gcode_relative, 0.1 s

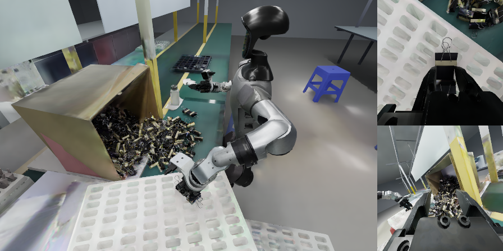R 242 -158 205, 65 70 30, 76 -54 -37, 49. L 164 345 84, 33 -24 -91, -57 -82 1, 33. Camera 87 655 586, 17 -77 -61, -98 -22 0

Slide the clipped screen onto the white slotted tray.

T1 G91 G1 X0.0 Y0.0 Z0.0 A0.0 B0.0 C0.0 S50.1
T2 G91 G1 X0.5 Y-0.1 Z0.3 A0.0 B0.0 C0.0 S56.0
